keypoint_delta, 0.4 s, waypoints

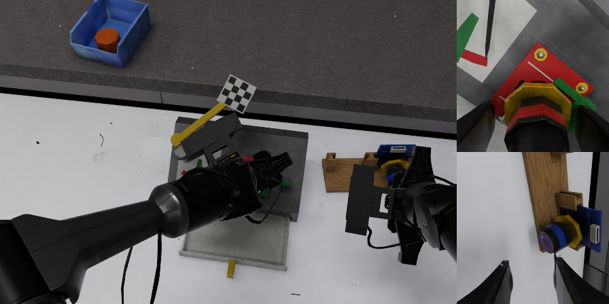R 256 645 372, 9 82 57, 13 -58 81, 31. L 24 667 421, 8 82 57, 88 -33 34, 61. Camera 758, 0 81 58, 100 0 0

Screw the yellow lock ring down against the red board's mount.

R500500500501497504499503496 L498499503505497503498502498
